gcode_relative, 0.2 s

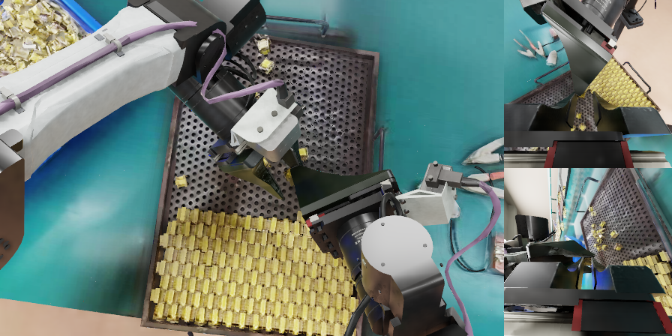R 348 4 115, 78 49 -39, -16 -45 -88, 16. L 343 26 106, -34 -86 -39, -93 37 -1, 33. Camera 154 8 751, 28 9 -96, 31 -95 0

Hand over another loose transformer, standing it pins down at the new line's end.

T1 G91 G1 X-2.1 Y-2.6 Z-24.8 A-10.6 B1.8 C2.5 S0.0
T2 G91 G1 X7.9 Y27.6 Z-9.4 A9.4 B5.5 C7.7 S34.2
